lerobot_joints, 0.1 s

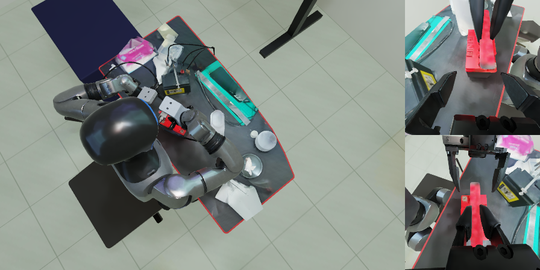R joints -79 -26 54 -31 49 69 34, 141 96 129, -26 62 -74, 92 40 1, 13. L joints 42 56 28 -45 -28 18 -56, 125 149 97, 29 -71 -64, -92 -39 2, 81. Camera 70 -182 905, 15 19 -97, 78 -62 0
{"right_j1.pos": -78.8, "right_j2.pos": -25.9, "right_j3.pos": 54.2, "right_j4.pos": -30.5, "right_j5.pos": 49.0, "right_j6.pos": 68.5, "right_j7.pos": 34.4, "right_grip.pos": 16, "left_j1.pos": 41.6, "left_j2.pos": 55.8, "left_j3.pos": 28.0, "left_j4.pos": -44.7, "left_j5.pos": -27.8, "left_j6.pos": 18.5, "left_j7.pos": -55.8, "left_grip.pos": 99}

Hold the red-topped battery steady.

{"right_j1.pos": -78.8, "right_j2.pos": -25.1, "right_j3.pos": 53.7, "right_j4.pos": -29.6, "right_j5.pos": 50.0, "right_j6.pos": 69.7, "right_j7.pos": 34.2, "right_grip.pos": 0, "left_j1.pos": 42.7, "left_j2.pos": 54.9, "left_j3.pos": 27.2, "left_j4.pos": -45.7, "left_j5.pos": -25.8, "left_j6.pos": 17.7, "left_j7.pos": -54.7, "left_grip.pos": 100}
